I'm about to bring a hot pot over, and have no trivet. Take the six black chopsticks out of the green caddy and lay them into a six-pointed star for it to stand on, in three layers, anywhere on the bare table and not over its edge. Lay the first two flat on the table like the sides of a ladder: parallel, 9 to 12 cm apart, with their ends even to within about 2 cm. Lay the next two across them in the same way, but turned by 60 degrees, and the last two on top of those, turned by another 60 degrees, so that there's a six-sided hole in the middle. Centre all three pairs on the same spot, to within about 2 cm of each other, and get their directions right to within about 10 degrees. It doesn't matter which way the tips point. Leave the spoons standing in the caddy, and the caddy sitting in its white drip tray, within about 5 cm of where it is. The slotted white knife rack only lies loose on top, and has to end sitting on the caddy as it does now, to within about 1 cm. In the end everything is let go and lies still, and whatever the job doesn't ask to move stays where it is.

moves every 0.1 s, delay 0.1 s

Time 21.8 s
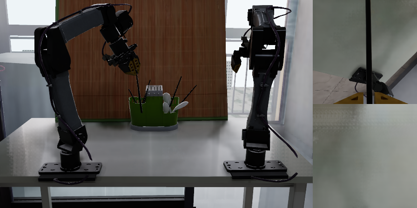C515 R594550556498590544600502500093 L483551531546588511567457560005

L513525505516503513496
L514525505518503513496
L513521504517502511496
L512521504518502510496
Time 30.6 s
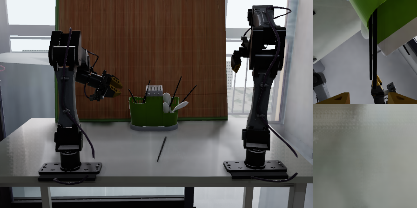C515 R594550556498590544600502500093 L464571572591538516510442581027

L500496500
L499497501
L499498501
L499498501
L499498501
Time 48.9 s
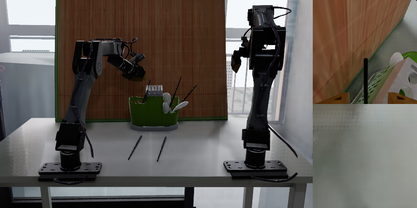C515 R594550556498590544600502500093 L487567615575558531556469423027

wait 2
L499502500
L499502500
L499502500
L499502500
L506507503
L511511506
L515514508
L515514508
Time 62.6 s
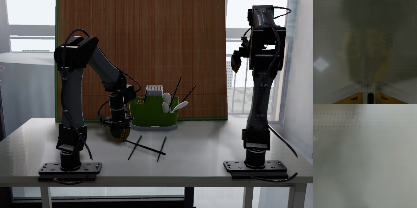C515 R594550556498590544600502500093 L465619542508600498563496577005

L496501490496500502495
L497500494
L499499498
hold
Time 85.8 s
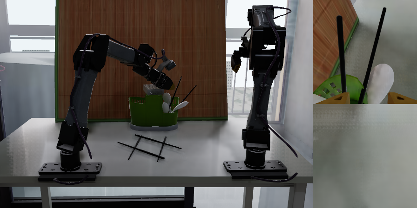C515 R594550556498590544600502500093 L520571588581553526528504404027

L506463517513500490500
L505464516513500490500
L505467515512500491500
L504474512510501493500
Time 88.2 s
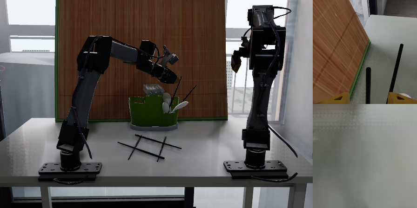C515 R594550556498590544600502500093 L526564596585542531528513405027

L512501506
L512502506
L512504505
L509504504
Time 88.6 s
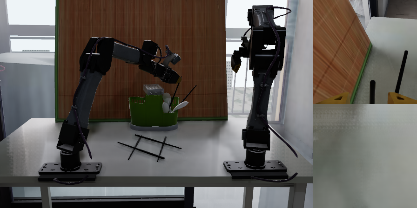C515 R594550556498590544600502500093 L529564597585541531528514405027

L506503502
L505502502
L505501502
L504501502
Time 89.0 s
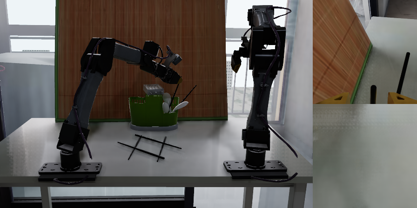C515 R594550556498590544600502500093 L529565598585542532529513405027

L503501501
hold
hold
hold
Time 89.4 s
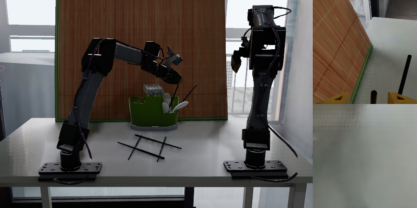C515 R594550556498590544600502500093 L530565598585541532530513405027

hold
hold
L500500500500501499472
L500501500500501499472
L500501500500501499491
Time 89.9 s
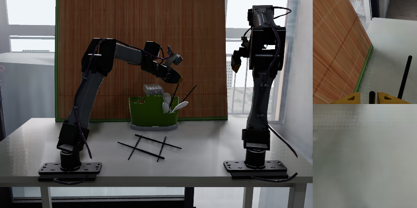C515 R594550556498590544600502500093 L530565598585541532530513405005

L500501499500501500495
L500501499500501500495
L499501499500501500495
L500494499500500500495
L501487499
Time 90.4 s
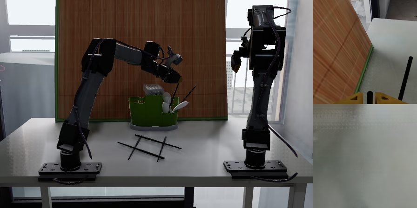C515 R594550556498590544600502500093 L530565598585541533530513405005

L502474499501498500495
L502465498
L504458496499496501495
L506455495499494502495
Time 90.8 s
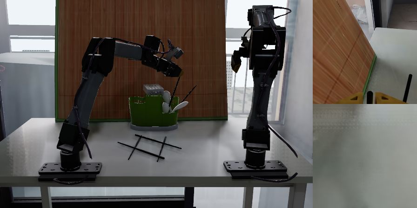C515 R594550556498590544600502500093 L532554599587537534530516406005

L511454491499492503495
L513456488500492504495
L514460480501492505495
L513465475501491506495
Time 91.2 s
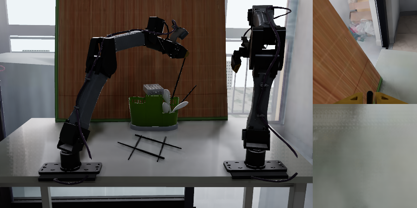C515 R594550556498590544600502500093 L539529595587528540534524409005

L505487482498492507495
L498505492496493507495
L492521503494494508495
L490522507494494507495
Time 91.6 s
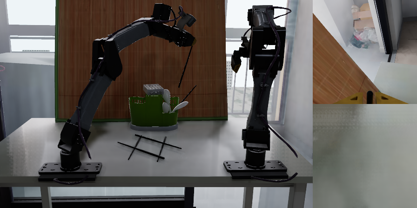C515 R594550556498590544600502500093 L543521588586528542536527410005

L491519506495495506495
L492517506495495505495
L493514505496496504495
L494508504497497503495
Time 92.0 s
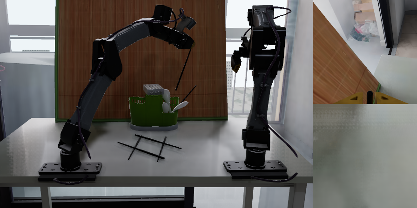C515 R594550556498590544600502500093 L542525589584533544537525411005

L496503503
L497499502
L500496501
L501494500
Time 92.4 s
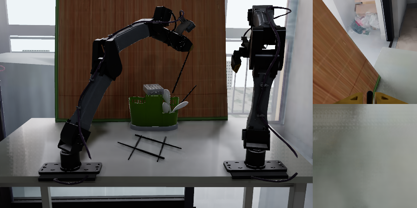C515 R594550556498590544600502500093 L541528590582536545538524411005

L501493499
L501494499
L501496499
hold
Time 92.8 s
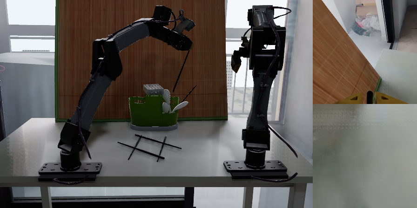C515 R594550556498590544600502500093 L541526590582535545539525411005

hold
hold
hold
hold
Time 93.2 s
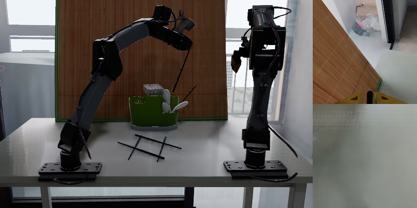C515 R594550556498590544600502500093 L541526590582535545539525411005

hold
L503492489
L505485479
L504483467500499502495
L505484456498499504495
L501484448497498506495
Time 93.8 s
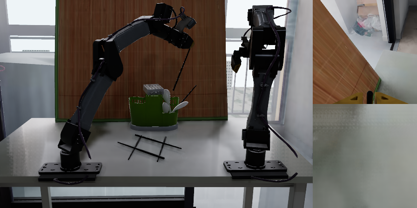C515 R594550556498590544600502500093 L543526585581537545539524411005

L492489448495497508495
L484494452494496510495
L480496462494496509495
L479511470492496512495
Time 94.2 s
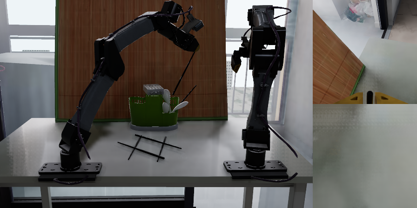C515 R594550556498590544600502500093 L544528572576549544538522410005

L480524476491497514495
L482524478491498513495
L482529479491499514495
L482531480491499514495
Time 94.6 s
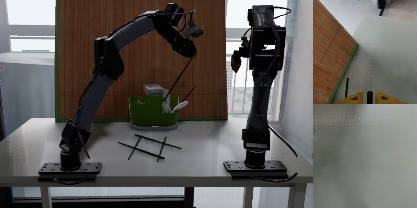C515 R594550556498590544600502500093 L540537569567562541538519409005

L483531481491499514495
L482531481491500514495
L482531482491500514495
L483536483491500515495
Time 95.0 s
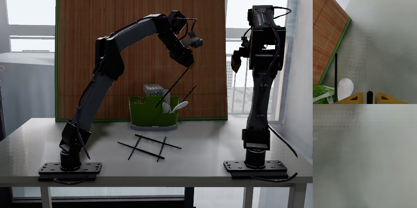C515 R594550556498590544600502500093 L537547567558573536537516408005

L482540484490500516495
L482544485490500516495
L483547485490500517495
L482550486489500518495
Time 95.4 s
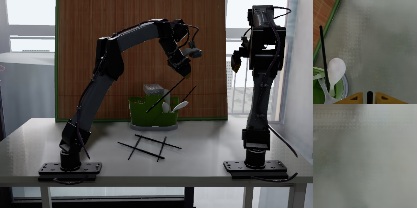C515 R594550556498590544600502500093 L532560564545584529536512407005

L482549487489500518495
L481553487488500518495
L479558486488500519495
L477558485488500519495
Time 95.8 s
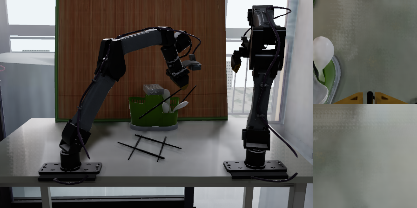C515 R594550556498590544600502500093 L529572562533592521535509407005

L477555486488500519495
L481540488491501515495
L480540488491501515495
L477543485490501516495
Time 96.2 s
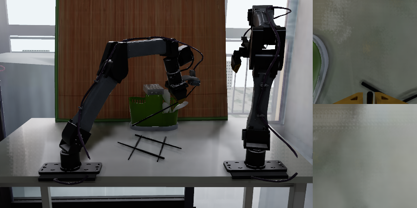C515 R594550556498590544600502500093 L525584561522596515535506406005

L474550484488501518495
L477542486490501516495
L477542486490500515495
L474542486490500515495
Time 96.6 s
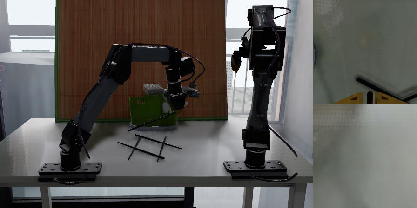C515 R594550556498590544600502500093 L522596559512599508534504406005

L473544485490500516495
L476539488491500514495
L479535490493500512495
L482529492495500509495
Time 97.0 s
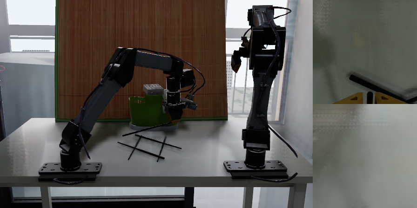C515 R594550556498590544600502500093 L518606557502600502534501406005

L484527493496500508495
L486526494496500507495
L487524494496500507495
L486522494496500506495
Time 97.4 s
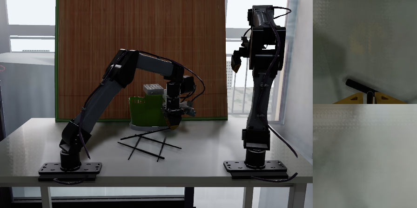C515 R594550556498590544600502500093 L517611556499600501534501406005

L486520493496500506495
L486519493496500506495
L486518493496500506495
L486518493496500506495
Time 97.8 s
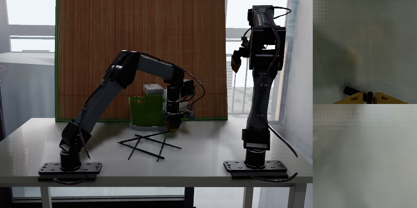C515 R594550556498590544600502500093 L517615556498600500534501406005

L485516493496500506495
L486513493496500506495
L486511493496500506495
L486510493496500506495
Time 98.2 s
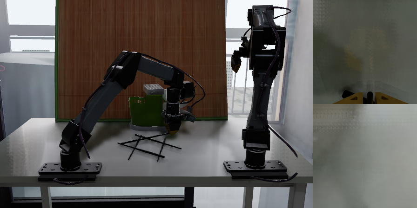C515 R594550556498590544600502500093 L517616556498600500534501406005

L486510493496500506495
L487509493496500506495
L487508493496500505495
L489506494497500504495
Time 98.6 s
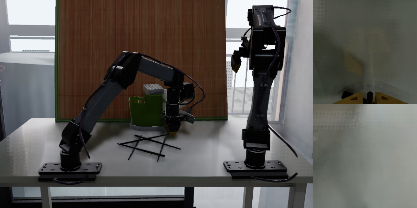C515 R594550556498590544600502500093 L516618556496600499535501406005

L492503495498500503495
L496500497
L499499499
hold
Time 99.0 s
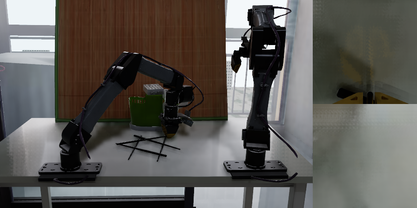C515 R594550556498590544600502500093 L513619555493600497535500406005

hold
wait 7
L501497500500500500523
L501496500500500500523
L501489501500500500517
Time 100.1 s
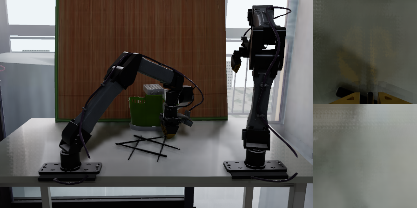C515 R594550556498590544600502500093 L513619554492600497535500406027

L501482501
L498470495500505499500
L495461490500509499500
L489460479500517498500
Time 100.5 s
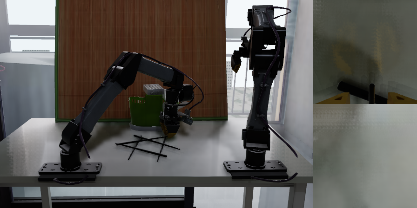C515 R594550556498590544600502500093 L513617554491600496534499406027

L486459471500523497500
L482467465500527496500
L486477464500530496500
L488486464501532495500
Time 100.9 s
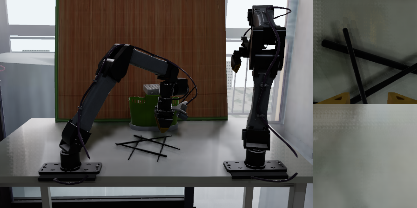C515 R594550556498590544600502500093 L504609545490599495513496401027

L492490467502532493500
L493491469503532491500
L494491471503531490500
L495492473503530490500
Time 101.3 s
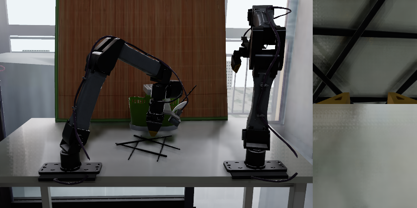C515 R594550556498590544600502500093 L496609533489599495485494401027

L498493476503527490500
L501494480503523490500
L506494488503517491500
L507493490502514492500
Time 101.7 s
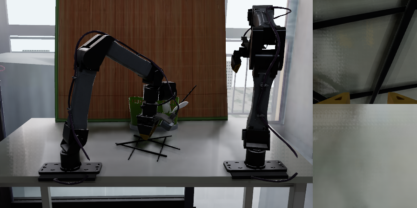C515 R594550556498590544600502500093 L491609526492600498465495406027

L507494490502513492500
L505494488502512493500
L505493488501511493500
L507493490501510493500
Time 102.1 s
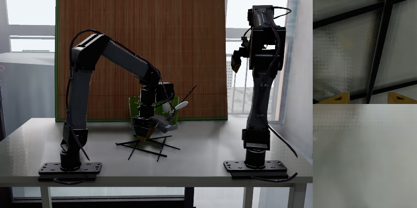C515 R594550556498590544600502500093 L489610523494600499455496411027

L506494490501510493500
L506494489501510493500
L506493490501509493500
L509492493501507493500
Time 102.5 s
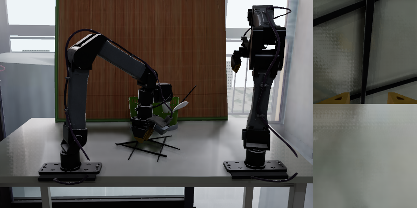C515 R594550556498590544600502500093 L488610521494600499450497414027

L510493495501505494500
L511493496500504494500
L510493496500504495500
L510493496500504495500
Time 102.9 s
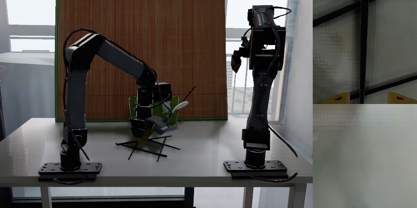C515 R594550556498590544600502500093 L488610521495600500448497415027

L510493496500503495500
L509494496500503495500
L508494497500501495500
L506496499500501497500
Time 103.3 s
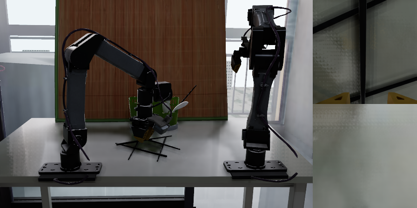C515 R594550556498590544600502500093 L489609520497600500446499416027

L503499499
hold
hold
hold
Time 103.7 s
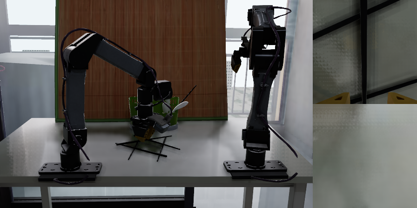C515 R594550556498590544600502500093 L490608520500600500445500416027

hold
L501510502
L501518502
L500525502
L497529501
L496528501498500503500
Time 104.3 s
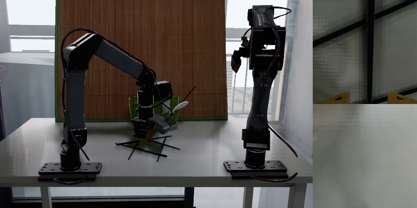C515 R594550556498590544600502500093 L491610520502600501445502416027

L497525501
L496521501
L495520500499500503500
L494520499498500503500
